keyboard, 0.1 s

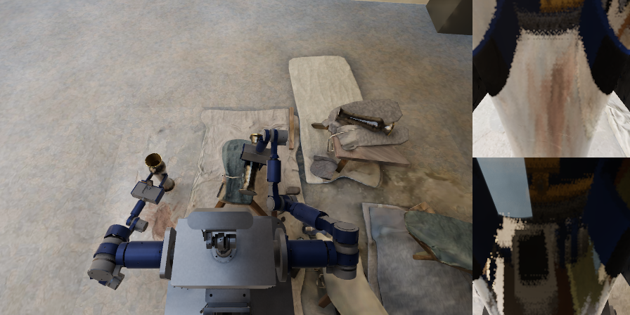R 68 1136 602, -14 99 5, 97 15 -17, 72. L -467 1278 627, 30 15 94, 95 -1 -31, 77. Camera 1502, -1 87 50, 100 1 0

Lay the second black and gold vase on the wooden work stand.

R> a6 f2 w1 x41 L> f5 s1 x40
